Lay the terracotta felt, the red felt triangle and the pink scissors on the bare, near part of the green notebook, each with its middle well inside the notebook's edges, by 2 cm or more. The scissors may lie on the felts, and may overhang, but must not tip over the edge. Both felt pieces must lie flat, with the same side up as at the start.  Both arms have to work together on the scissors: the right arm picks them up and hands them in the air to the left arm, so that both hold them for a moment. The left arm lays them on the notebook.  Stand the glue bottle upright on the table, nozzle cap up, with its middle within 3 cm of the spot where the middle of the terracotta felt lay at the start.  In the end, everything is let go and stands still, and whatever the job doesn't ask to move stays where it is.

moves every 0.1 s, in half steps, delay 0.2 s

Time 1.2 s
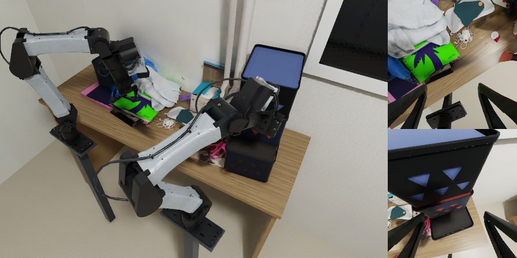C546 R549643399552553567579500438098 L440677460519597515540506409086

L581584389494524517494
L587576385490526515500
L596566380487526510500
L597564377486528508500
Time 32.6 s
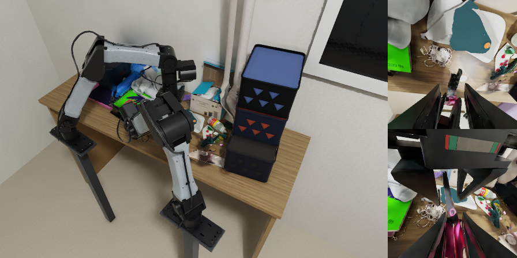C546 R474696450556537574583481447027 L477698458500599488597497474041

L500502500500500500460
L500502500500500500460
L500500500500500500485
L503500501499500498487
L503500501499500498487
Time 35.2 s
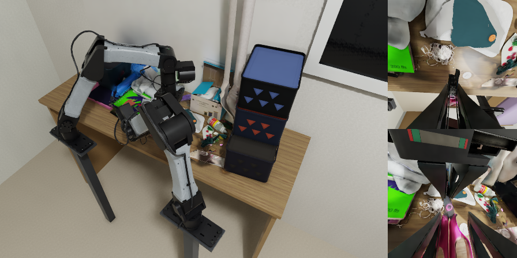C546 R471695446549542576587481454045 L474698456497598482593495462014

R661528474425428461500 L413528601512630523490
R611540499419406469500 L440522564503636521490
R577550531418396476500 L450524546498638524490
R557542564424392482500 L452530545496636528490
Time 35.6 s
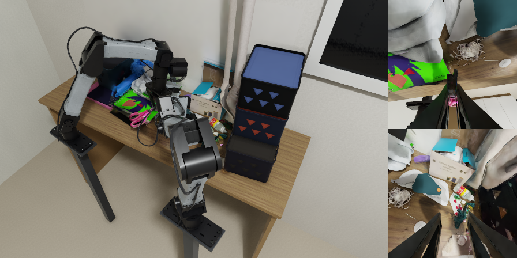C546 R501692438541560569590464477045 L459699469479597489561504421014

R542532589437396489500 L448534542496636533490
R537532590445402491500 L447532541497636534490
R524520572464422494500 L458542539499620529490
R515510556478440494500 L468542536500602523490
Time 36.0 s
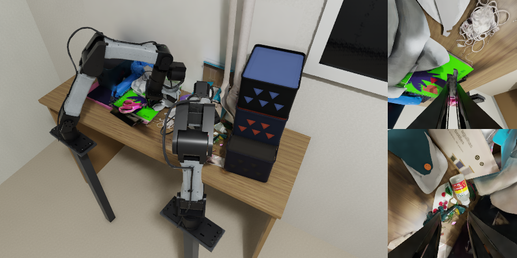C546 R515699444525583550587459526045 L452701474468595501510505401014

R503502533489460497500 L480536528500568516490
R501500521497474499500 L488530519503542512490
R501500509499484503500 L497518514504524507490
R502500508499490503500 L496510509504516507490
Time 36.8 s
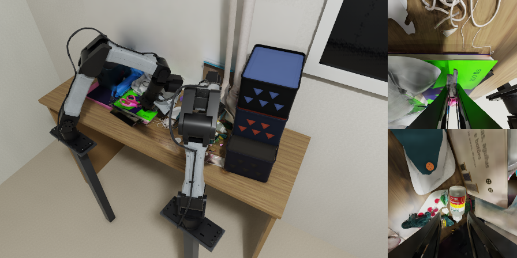C546 R518702453512591539570464561045 L445711479462590519454499411014

R499502503 L499506503502506503490
R500500504 L499504503
R500498504 L499504503
L501504502
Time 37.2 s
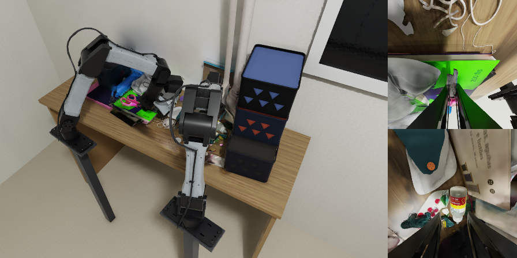C546 R518703453510591539570465563045 L445711479462590521451500413014

L500504500
L500504500
L501504502
L500504500
L500504500
L501504502
L501504502
L500504500
L501504502
hold
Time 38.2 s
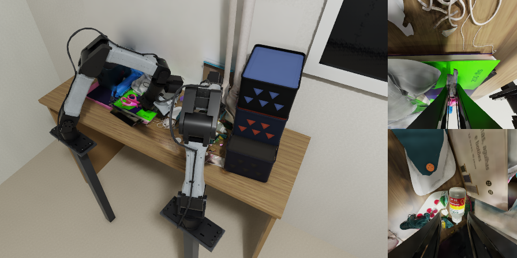C546 R518702454510591540569465563045 L446711479462590522450500413014

R513518506501498495500 L500504500500498500519
R524536513506494490500 L500504500500498500519
R527558507502494492500 L498480501499498498514
R524576490492496495500 L497456502
R517578481487498498500 L472416500490498480500
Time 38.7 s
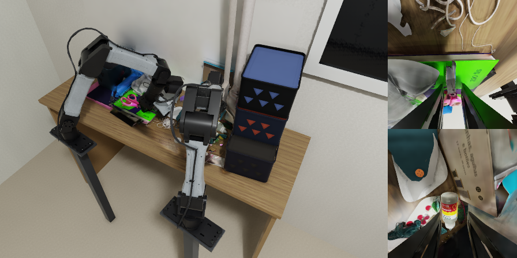C546 R521703459512588547568459561045 L445711479461590522450500413031

R510566482488498500500 L450382502482498462500
R504548479488498500500 L443380502482498457500
R500536477490498499500 L453402495481502460500
R498524478493498500500 L469452483482506478500
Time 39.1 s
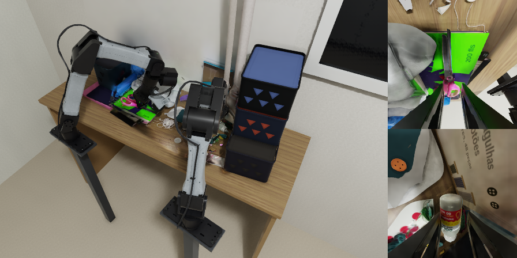C546 R524711461513588546567458561045 L441701480467593519452501412031

R498522478493498500500 L482484481485506490500
R497522476493498500500 L490490483490504494500
R497522476493500500500 L492488486491502493500
R498516480494500501500 L493486488493500492500
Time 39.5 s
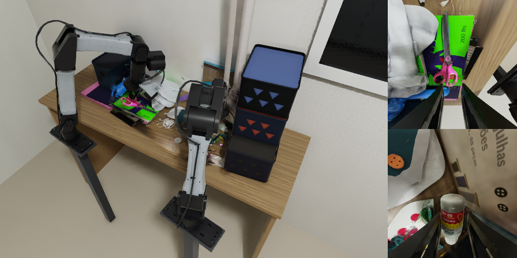C546 R524712460513588546566458562045 L437694481477596515451502413031

R500508488 L493486488493500492500
R500504493 L493486492496500493500
R499502494 L495488496
L496494498
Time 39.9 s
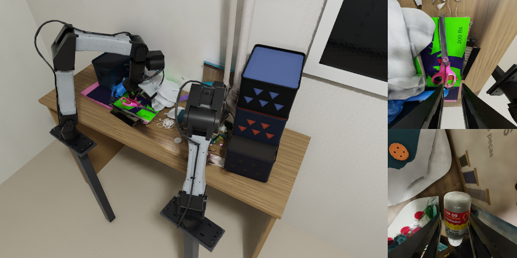C546 R524714458512589544566460563045 L437693480479597513451501413031

hold
hold
hold
hold
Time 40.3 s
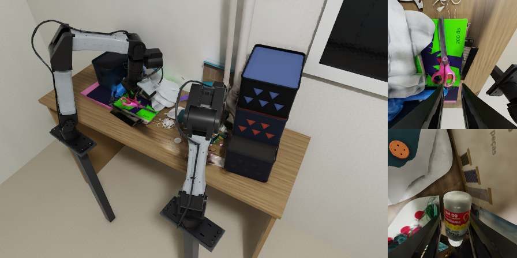C546 R524715458512589543566460563045 L436692479481597512451501413031

R499498498500500500478
R499500498500500500478
R498498501500500500487
R500498500500500500488
R500498500500500500488
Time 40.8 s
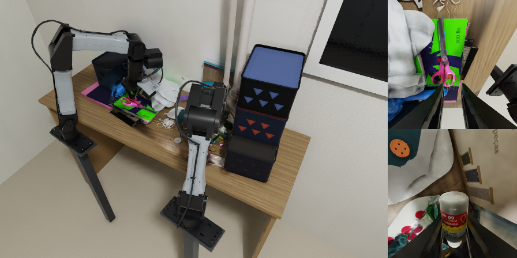C546 R524715458512589543567460563035 L436692479481597512451501413031

R499478498
R500460496
R501460502
R505462516510500497490
R505464525512500497490
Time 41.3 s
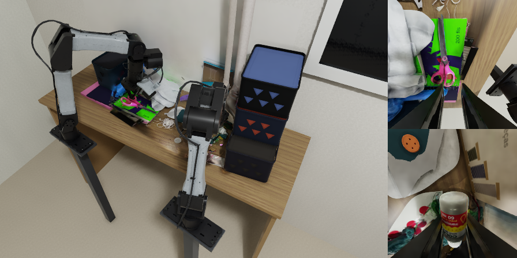C546 R523715455511591539567464565035 L436692479481597512451501413031

R505464525512500497490
R505464525512500497490
R505462525512500497490
R507464524511500496490
R506468522510500497490
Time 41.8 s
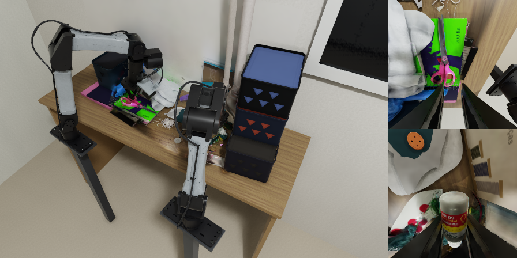C546 R523714454511592538567465565035 L436692479481597512451501413031

R505480516508500498490
R502492508
hold
hold
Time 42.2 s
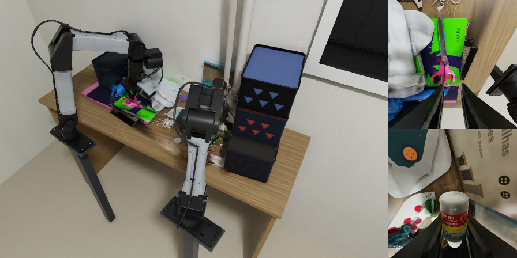C546 R524710457512590543567461564035 L436692479481597512451501413031

hold
R495488496
R490474492
R465454469496494486490
R441442451493488472490
R410456430485476448490
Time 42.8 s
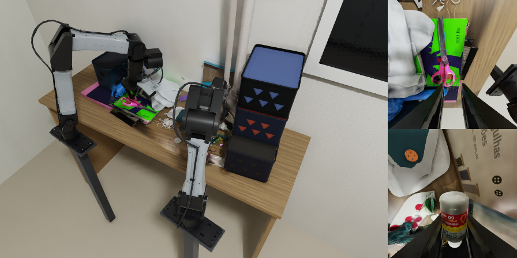C546 R523708456512589543566460563035 L436692479481597512451501413031

R399488409478470432490
R412516399470470418490
R431520399471472408490
R448512410475472403490
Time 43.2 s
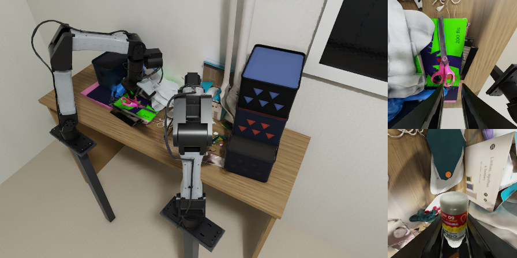C546 R508697450523586546548449571035 L436692479481597512451501413031

R455502417479472403490
R462496425483472401490
R461502430484470400490
R457506435487470400490
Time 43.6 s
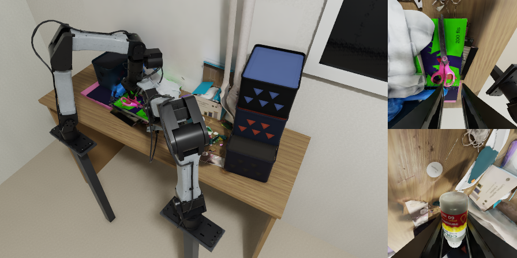C546 R489698435551575543501450586035 L436692479481597512451501413031

R449496446494468404490
R440494461502464413490
R431500471507460419490
R450534486508462432490
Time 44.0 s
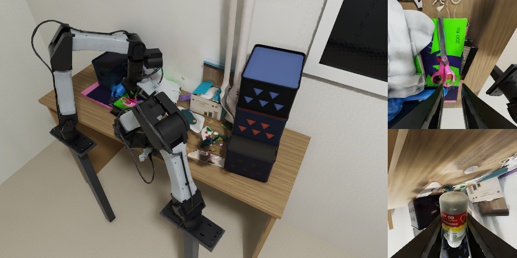C546 R482699422572553544464474590036 L436692479481597512451501413031

R468566501509464445490
R488564507509474464490
R495550508506482475490
R496534505505486485490
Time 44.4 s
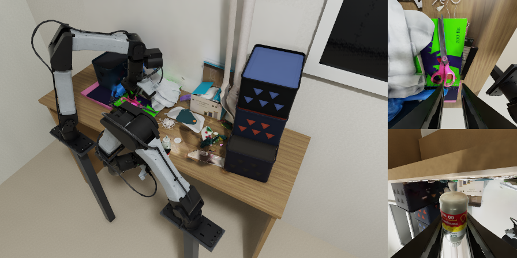C546 R473705417578523558441498580036 L436692479481597512451501413031

R495532503503490489490
R497524499501490490490
R499518498499492491490
R501518497498494492490
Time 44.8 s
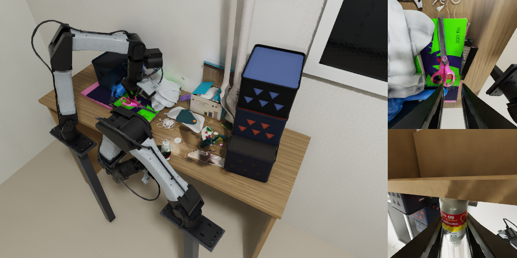C546 R473709418577518562438499578036 L436692479481597512451501413031

R501518495498494492490
R501518495497494490490
R503518493497494490490
R503518493497494490490
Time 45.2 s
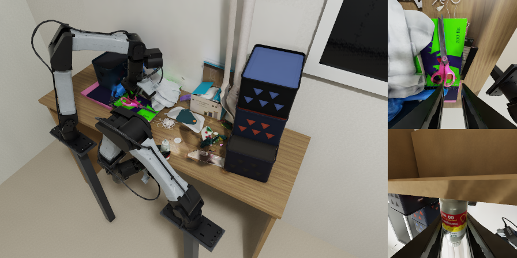C546 R472709419576517562437498578036 L436692479481597512451501413031

R505518492497496490490
R507516491496500493490
R508518490
R508518490
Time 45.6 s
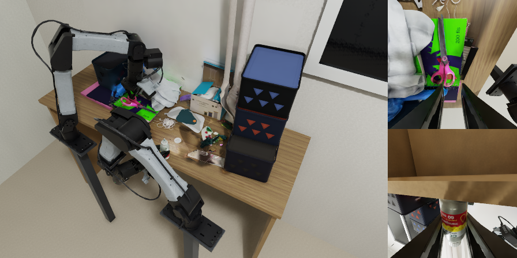C546 R471709419575515565435499576036 L436692479481597512451501413031

R508518490
R504508495497502499528
R500500500500500500528
R492494491497500499516
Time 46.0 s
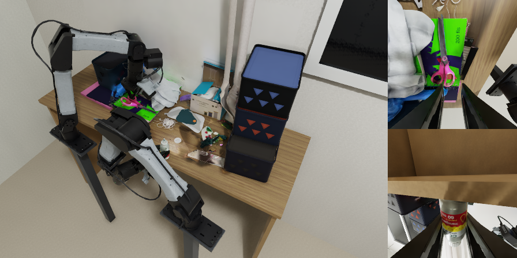C546 R471709419574515565434499575041 L436692479481597512451501413031

R484490481
R464470463490502503500
R452454452487504513500
R462434455478506525500
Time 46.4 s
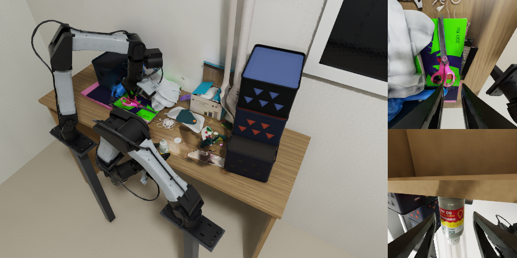C546 R469708418574516566433500574062 L436692479481597512451501413031

R477418465469506535500
R491430477467506527500
R501452483466502513500
R506482487472500500500
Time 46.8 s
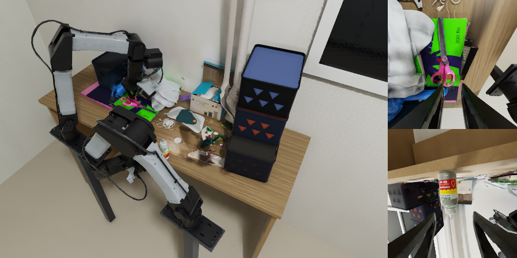C546 R461698413570532564434493575062 L436692479481597512451501413031

R507494489480500498500
R505494492487500498500
R506492494493502500500
R505490497
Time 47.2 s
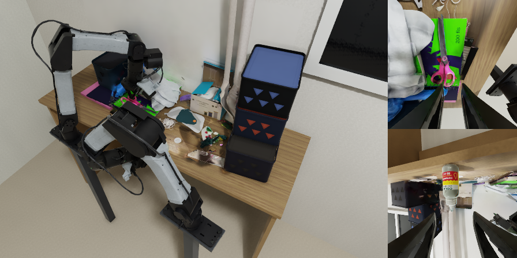C546 R461695411568541561434500575062 L436692479481597512451501413031

R506490499
R503490498
R503490498
R502496499
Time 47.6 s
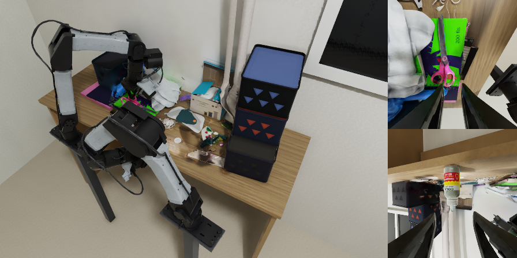C546 R461695411568542560434501575062 L436692479481597512451501413031

hold
hold
hold
hold
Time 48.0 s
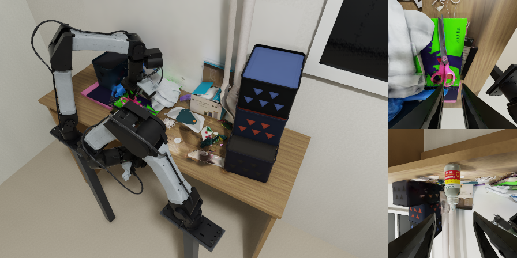C546 R461694411569542559434501575062 L436692479481597512451501413031

hold
hold
hold
hold
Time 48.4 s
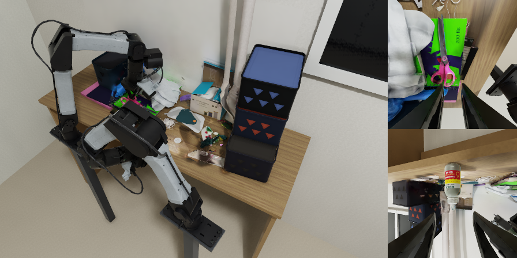C546 R461694411569542559434501575062 L436692479481597512451501413031

hold
hold
hold
hold
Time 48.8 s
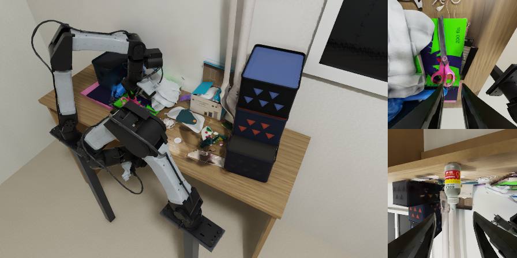C546 R461694411569542559434501575062 L436692479481597512451501413031

hold
